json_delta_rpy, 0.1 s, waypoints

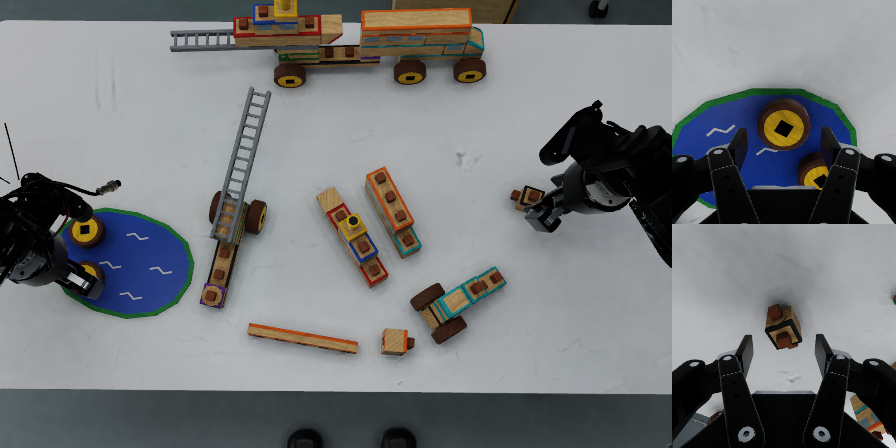R 459 -287 60, 18 18 -97, -71 70 0, 60. L 348 395 51, 0 -2 -100, 50 86 -2, 64. Camera 166 21 1005, 26 0 -97, -1 -100 0

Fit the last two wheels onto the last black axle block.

{"right": {"position": {"x": 0.0, "y": 0.0, "z": -10.0}, "rotation": {"roll": 0.0, "pitch": 0.1, "yaw": 0.2}, "grip": 0.69}, "left": {"position": {"x": 0.0, "y": 0.0, "z": -10.0}, "rotation": {"roll": 0.0, "pitch": -0.1, "yaw": -0.1}, "grip": 0.75}}
